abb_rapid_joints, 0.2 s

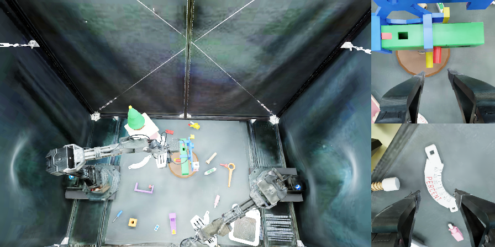R joints 32 25 3 -1 62 -8, -233 -96 50, 2 0 -100, 75 66 1, 46. L joints 18 -8 21 -11 47 16, 94 71 210, 0 -52 -86, -99 -9 5, 30. Camera -217 19 1256, 44 -1 -90, 1 -100 2
T_ROB_R: MoveAbsJ [32.4,24.6,2.9,-1.3,62.3,-7.7], vmax, fine, tool0;
T_ROB_R: g_MoveTo 45.9;
T_ROB_L: MoveAbsJ [17.6,-8.2,21.4,-11.3,47.1,16.2], vmax, fine, tool0;
T_ROB_L: g_MoveTo 29.5;

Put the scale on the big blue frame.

T_ROB_R: MoveAbsJ [32.6,23.9,3.1,0.1,62.0,-8.7], vmax, fine, tool0;
T_ROB_R: g_MoveTo 45.7;
T_ROB_L: g_MoveTo 29.8;
